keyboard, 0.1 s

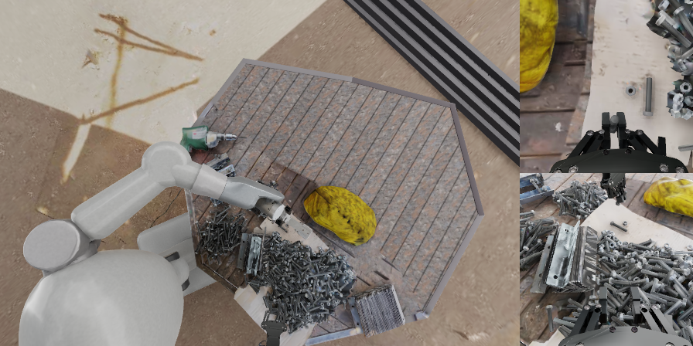R 55 796 -412, 11 47 88, 99 -1 -12, 24. L 119 903 -95, 35 90 -25, -58 0 -81, 7. Camera 970, 0 99 11, 100 0 0

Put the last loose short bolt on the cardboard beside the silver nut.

L> f4 w1 x7
